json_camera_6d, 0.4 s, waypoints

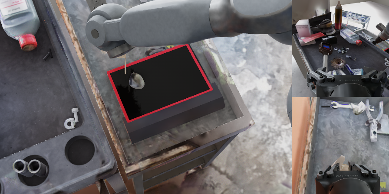R -90 -173 1104, -5 -12 99, 91 -42 0, 25. L -462 97 696, 19 -55 81, 98 18 -11, 102. Camera 865, 0 -32 -95
{"right": {"position": [-0.090, -0.173, 1.104], "rotation": [-0.414, -0.901, -0.128, 0.909, -0.417, -0.004], "gripper": 0.025}, "left": {"position": [-0.462, 0.097, 0.696], "rotation": [0.084, -0.816, -0.572, 0.978, 0.178, -0.111], "gripper": 0.102}}

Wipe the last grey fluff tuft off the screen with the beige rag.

{"right": {"position": [-0.090, -0.177, 1.099], "rotation": [-0.412, -0.902, -0.132, 0.910, -0.414, -0.008], "gripper": 0.020}, "left": {"position": [-0.462, 0.097, 0.696], "rotation": [0.084, -0.816, -0.572, 0.978, 0.178, -0.111], "gripper": 0.102}}
